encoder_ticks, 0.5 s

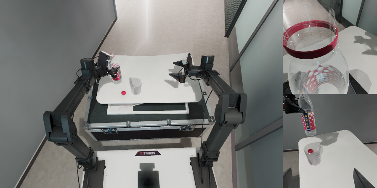R joints -4 102 77 -4 -68 -28, 452 -166 229, 36 91 -20, 93 -37 -4, 87. L joints -6 92 73 -3 30 12, 479 170 250, 75 -57 -34, -61 -79 0, 63. Camera -161 13 904, 55 1 -83, -3 -100 -3
2007,3213,2920,2002,1269,1733,87,1978,3091,2882,2013,2384,2187,63

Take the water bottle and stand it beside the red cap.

2004,3208,2926,1982,1260,1716,88,2017,3096,2724,2194,2348,2166,57
